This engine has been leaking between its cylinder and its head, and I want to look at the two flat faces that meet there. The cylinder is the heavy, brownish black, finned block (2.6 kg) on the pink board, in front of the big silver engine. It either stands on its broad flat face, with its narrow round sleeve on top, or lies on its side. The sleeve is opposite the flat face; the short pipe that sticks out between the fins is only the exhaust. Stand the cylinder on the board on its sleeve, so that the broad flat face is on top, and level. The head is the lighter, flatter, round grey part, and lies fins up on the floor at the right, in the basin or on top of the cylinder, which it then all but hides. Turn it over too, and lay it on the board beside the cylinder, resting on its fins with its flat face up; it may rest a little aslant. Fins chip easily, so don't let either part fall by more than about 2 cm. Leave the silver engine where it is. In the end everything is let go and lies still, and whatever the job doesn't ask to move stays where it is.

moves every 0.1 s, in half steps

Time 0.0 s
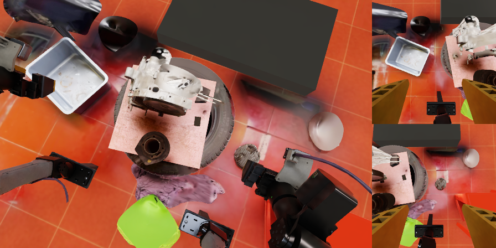C578 R559631247521587544592498460093 L395632317519586547593499463093

R465514510496498502500
R431528518492498506500
R392544530488498508500
R379544530490502507500
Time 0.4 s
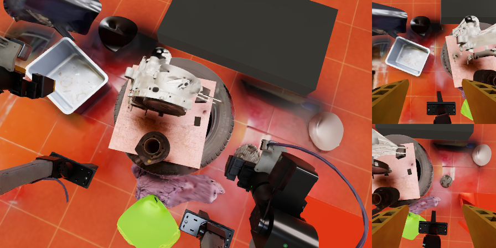C578 R545638251514591539595499468093 L395632317519586547593499463093

R373544531494508505500
R374546534495514503500
R373548537496518502500
R374552543496520500500
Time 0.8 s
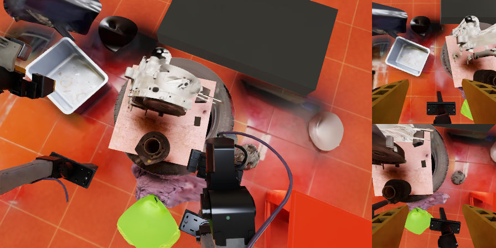C578 R520645256510594534596499474093 L395632317519586547593499463093

R373560546494520501500
R373562544496520500500
R373560542497518499500
R373556540500516500500
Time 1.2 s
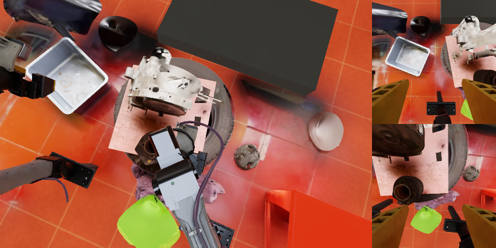C578 R500656261510596527596497473093 L395632317519586547593499463093

R379548539502516499500
R382536540507514501500
R396526537510512502500
R411524532509512500500
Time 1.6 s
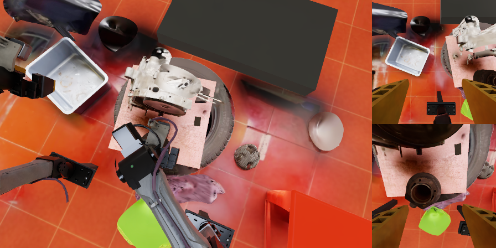C578 R479666265511596524596496472093 L395632317519586547593499463093

R437524526507510501500
R455526522506508499500
R477524516506508499500
R486522513505506497500
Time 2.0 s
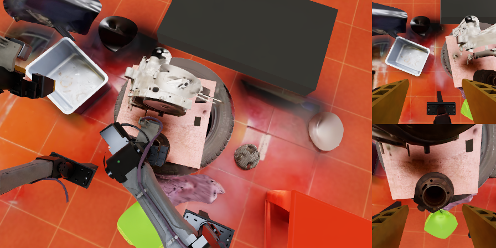C578 R470671267510596525595498469093 L395632317519586547593499463093

R494520510505504497500
R500524504502504495500
R504522500499502494500
R504516500499502494500
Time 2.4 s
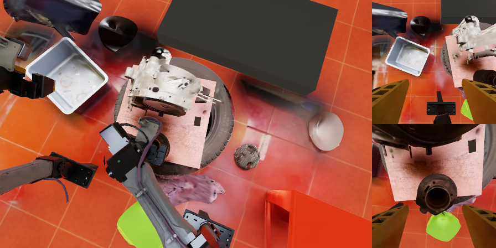C578 R469672268509596527595500468093 L395632317519586547593499463093

R504514500499502494500
R506514499498502492500
R507514496498502492500
R507514496498502492500
R507514496498502492500
R507514496498502492500
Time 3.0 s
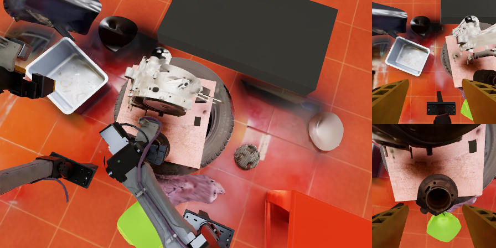C578 R469672269509596527595500468093 L395632317519586547593499463093

R507514496498502492500
R505512497499502494500
R505510497
R504504498
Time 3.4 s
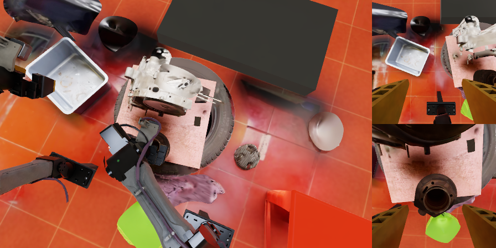C578 R469674268512596527595497468093 L395632317519586547593499463093

hold
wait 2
R501504502
R501508502504500498500
R503514501505502497500
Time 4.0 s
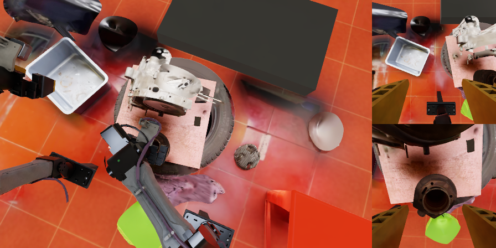C578 R470675268513595527594497467093 L395632317519586547593499463093

R503514501507502496500
R502506504506502499500
R501502506509502500500
R501502506510502502500
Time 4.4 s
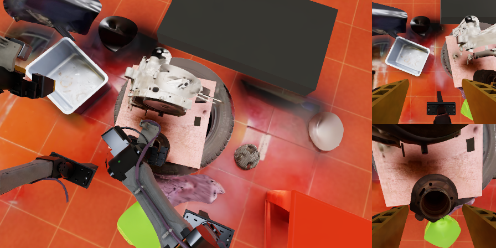C578 R470679268515595528594495467093 L395632317519586547593499463093

R502502504509502500500
R500500504508502503500
R499498507508502503500
R500496504508502503500
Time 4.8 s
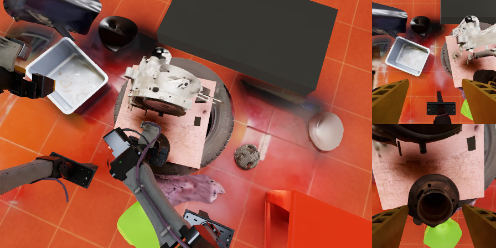C578 R471682268516594530594494466093 L395632317519586547593499463093

R500498504506502504500
R499500503506500504500
R499498503506500504500
R499498503506500504500
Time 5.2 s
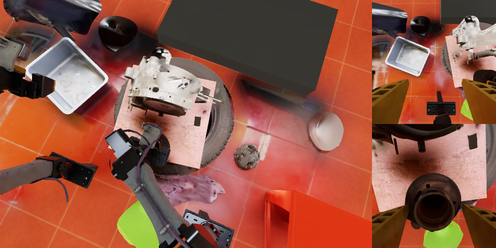C578 R471684268517594530594495465093 L395632317519586547593499463093

R498496505506500504500
R499496503
R500500500
R500504500
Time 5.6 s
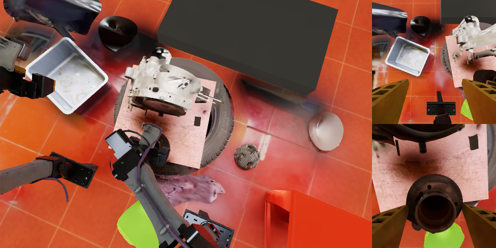C578 R470684268516593532594496465093 L395632317519586547593499463093

R500504500
hold
R500504500501500502460
R500504500501500502460
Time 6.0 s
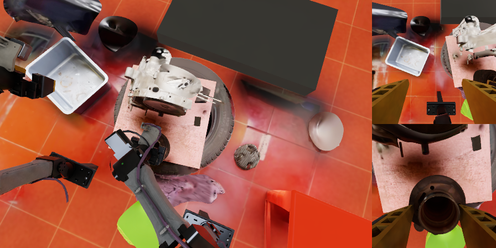C578 R470684269515593534594497465068 L395632317519586547593499463093

R505502497498500501460
R501504497496498502460
R500504496496498502460
R500504496496498502460
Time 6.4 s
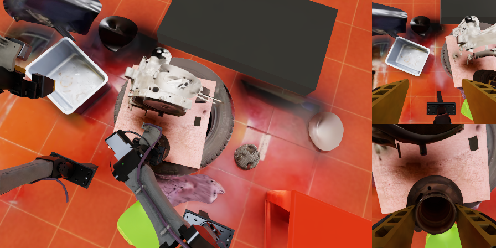C578 R470684269516593534593497464062 L395632317519586547593499463093

R500504496
R501504497
R500504496
R500504496
R500504496
R500504496
R500504496
R500504496
R487484511506500508490
R473464527517502516490
R464446540526502521490
R455428553534502528490
R451414559536500529490
R446400567541498529490
R443400570541496529490
R438398575541496529490
R434396579541494529490
R434396579541494529490
R430396581541494529490
R433396577541494529490
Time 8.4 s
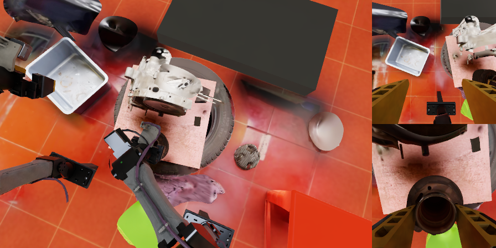C578 R469684270516593534594497465062 L395632317519586547593499463093

R429396579542494531490
R432396575541494529490
R429396577542492531490
R430396576542494531490
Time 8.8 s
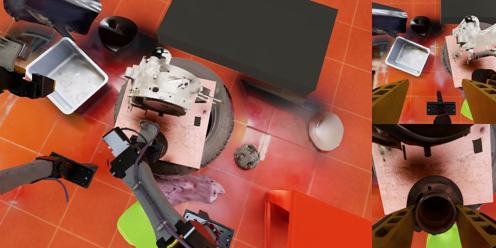C578 R468684271515593534594497465062 L395632317519586547593499463093

R434396574542494531490
R429394577542494531490
R429394577542494531490
R430396576542494531490
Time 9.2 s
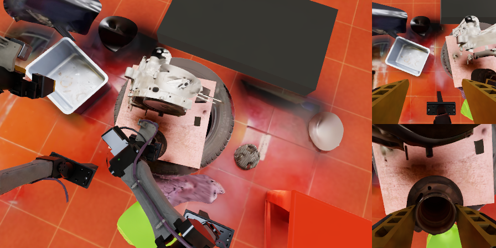C578 R467684272515593534594497466062 L395632317519586547593499463093

R428394575542492531490
R429394574542494531490
R431394574540494532490
R428394575540492532490
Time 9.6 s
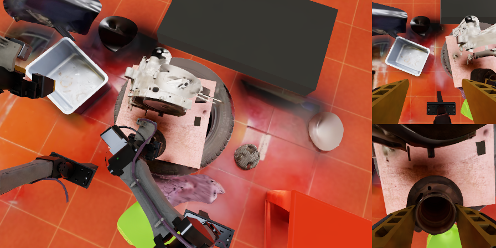C578 R466684273515593535594497467062 L395632317519586547593499463093

R429394574540494532490
R430394572540494532490
R427394573540492532490
R430394572540492532490
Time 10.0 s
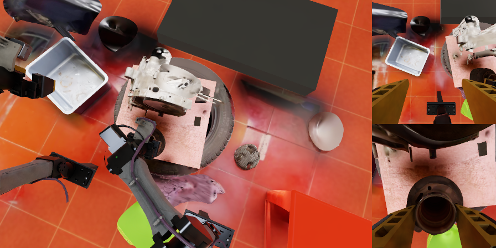C578 R465684274515593535595497468062 L395632317519586547593499463093

R430394572540494532490
R427394573540492532490
R429394573540492532490
R430394570540494532490
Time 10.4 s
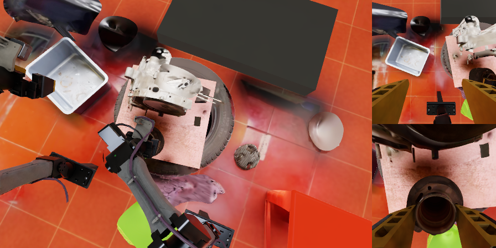C578 R464684275514593535595497469062 L395632317519586547593499463093

R428394571540492532490
R428394571540494532490
R430394570540494532490
R426392572540492532490
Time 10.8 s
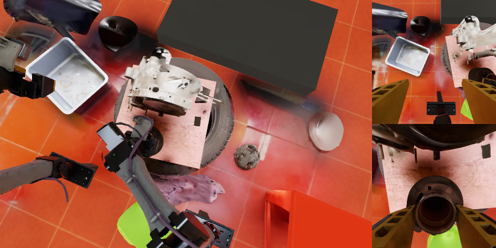C578 R463684275514593535595497469062 L395632317519586547593499463093

R430394570540492532490
R430392570540492532490
R426392572540492532490
R428392571540492532490
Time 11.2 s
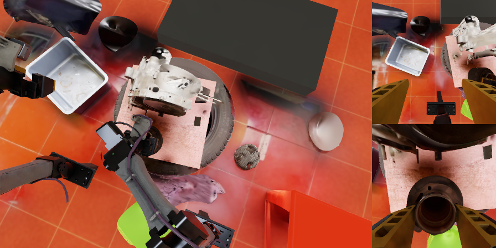C578 R462684276514593535595497470062 L395632317519586547593499463093

R429392568540494532490
R427392569538492533490
R429392568538494533490
R430392567538494533490
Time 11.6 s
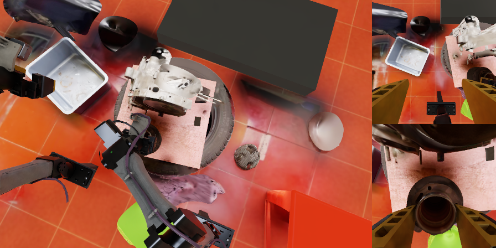C578 R461684277513593536596497471062 L395632317519586547593499463093

R428392566539492534490
R430392565539492534490
R430392565538492533490
R430392565539492534490
R430392565539492534490
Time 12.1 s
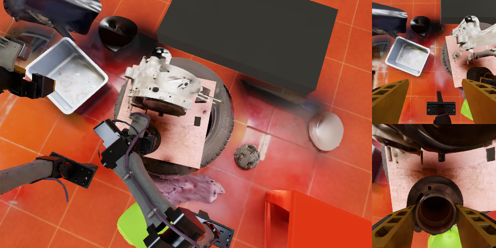C578 R461684278513593536596497471062 L395632317519586547593499463093

R427392569539492534490
R427392569539492534490
R426392567539492534490
R430392565539492534490
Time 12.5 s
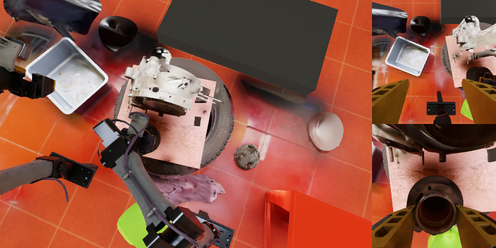C578 R460684278513592536596497472062 L395632317519586547593499463093

R431392565539494534490
R431392565539494534490
R431392565539494534490
R431392565539494534490
R431392565539494534490
R426392567538492533490
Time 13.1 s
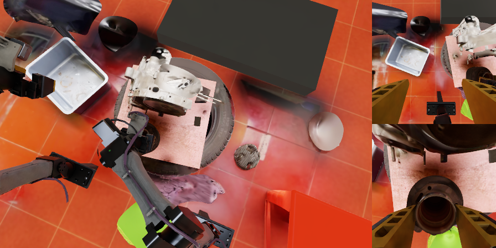C578 R459684279513593536596497473062 L395632317519586547593499463093

R425392570539494534490
R426392572539494534490
R430390572538496537490
R431388574539498539490
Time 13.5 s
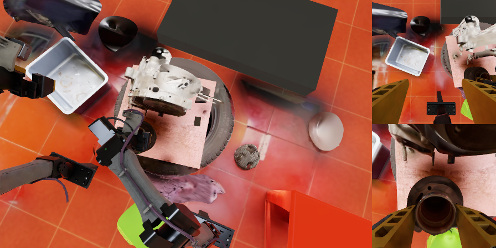C578 R456684280510592537598498478062 L395632317519586547593499463093

R437388571539500539490
R440390569537500544490
R442392568535500550490
R453394563535500559490 L520514481500498496500
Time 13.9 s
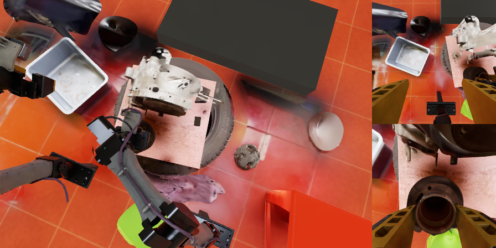C578 R454684281509593537598498480062 L395633317520586547593499463093

R458396556532498567490 L538528464503494492500
R460396555534500566490 L537524462505494491500
R467400552531500569490 L536510460512488488500
R474404546531498569490 L539504466517482485500
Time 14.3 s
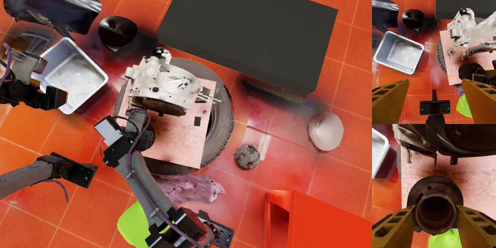C578 R457683281500593538598508481062 L402640309523587544592495462093

R481408543531498572490 L546514462516482483500
R485414538526498572490 L550516460517480480500
R488420535525498570490 L548514466518476478500
R493426530523496566490 L550514465520472477500
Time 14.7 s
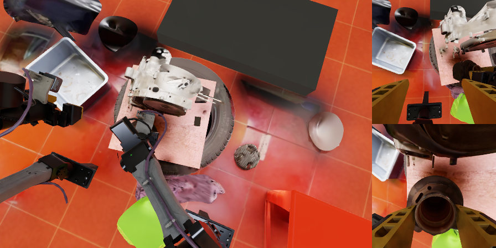C578 R461681280485590540595524481062 L412646299528584547592490463093

R486430531522496558490 L534502483517474480500
R490440525518496556490 L533502486518470478500
R496450520516498555490 L535504485520468472500
R506460513515498557490 L547514468519470471500
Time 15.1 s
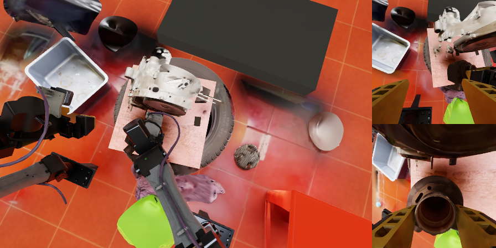C578 R465681279474587542592536482062 L420651292531580551593484467093

R500462513511498550490 L531500482518472473500
R502464513510496548490 L531498487519468471500
R503468512512496548490 L535504485521466470500
R511470508512496552490 L545514469520470468500
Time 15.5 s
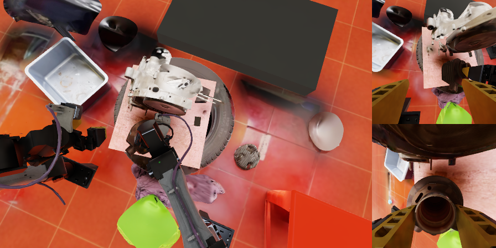C578 R469680279464582544586547483062 L427656284535575556593478471093

R504470509511496546490 L529502486517472472500
R504472509509496542490 L529502490518468469500
R506476508509496542490 L534508488518468469500
R512478505511496546490 L545522469518474469500
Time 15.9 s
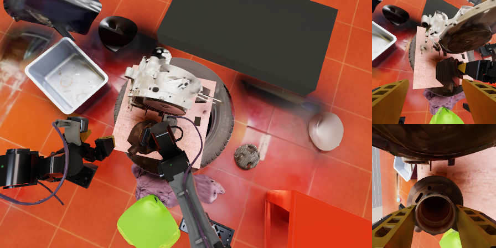C578 R472680279456578545581555483062 L432659278539568562592470475093

R507478505510496539490 L532514484514476473500
R509482505509496538490 L531514487514474473500
R512490503508498539490 L536514482515474471500
R518494500507498541490 L543522470515478471500
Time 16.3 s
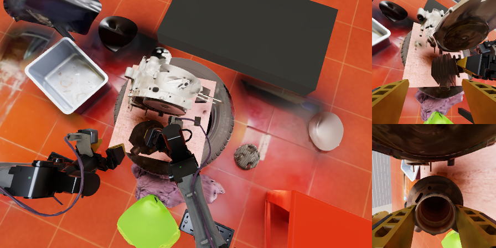C578 R476681278447571546574565485062 L440666270541563567591463479093

R521500497506498539490 L546530466515480472500
R520506495503498538490 L543530470515480471500
R518508496503500534490 L538518477513482472500
R517512494501500530490 L534516483512484474500
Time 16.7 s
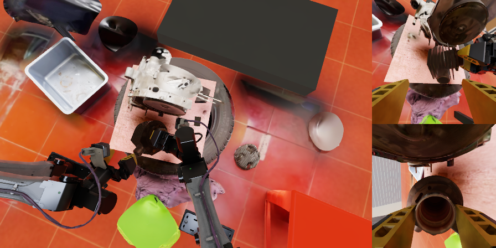C578 R479682278439563548565574486062 L447674263542558570588457482093

R518516491501500529490 L530512488513484476500
R518518491500500527490 L526512490513488480500
R514516491498500523490 L516504497511490486500
R507514492497500517490 L513498505511492486500
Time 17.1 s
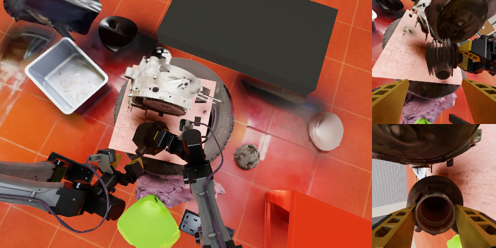C578 R481683278435557549559579486062 L452678260543554572586451485093

R504514494495500513490 L512500507513492489500
R504514494497498512490 L512504507512494492500
R504514494497498512490 L506504508513494496500
R504514494497498512490 L505500511511496495500
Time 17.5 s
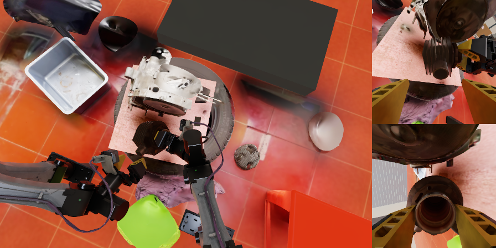C578 R481683278434557549559579486062 L454680259544553573585449486093

R504514494497498512490 L503500516512496497500
R504514494497500512490 L502502519513496498500
R502512495496498511490 L501502520513496500500
R499512494495498509490 L501500524514496502500
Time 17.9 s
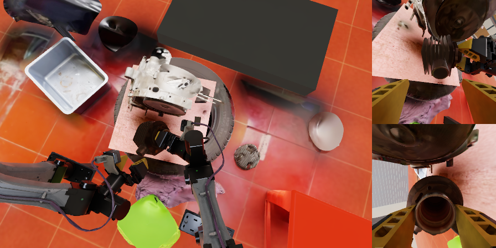C578 R482683277433556550558581487062 L456681259546552572583446487093

R499512494495498507490 L497496521513496505500
R499512494495498507490 L496496520513498505500
R499512494495498507490 L493494517513498505500
R499512494495498509490 L493494517513498505500
